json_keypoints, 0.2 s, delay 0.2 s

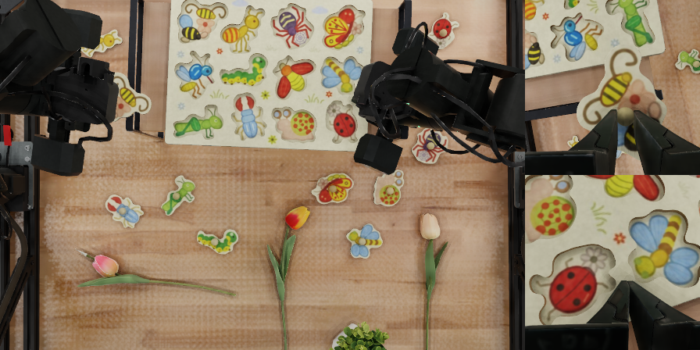R 119 -128 164, 19 53 -83, 94 -34 0, 0. L 112 217 241, 7 -37 -93, -97 19 -15, 11. Camera 3 5 871, 1 1 -100, 0 -100 -1
{"right": {"points": [95.9, -190.9, 263.6, 109.8, -124.2, 164.3, 128.6, -131.1, 164.4]}, "left": {"points": [104.0, 260.5, 352.2, 97.4, 219.5, 238.6, 127.6, 213.6, 243.2]}}

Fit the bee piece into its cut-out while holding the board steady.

{"right": {"points": [96.5, -189.4, 263.0, 110.4, -124.9, 162.2, 129.2, -131.9, 162.4]}, "left": {"points": [178.6, 180.2, 330.5, 188.8, 144.7, 215.9, 208.2, 148.6, 218.2]}}
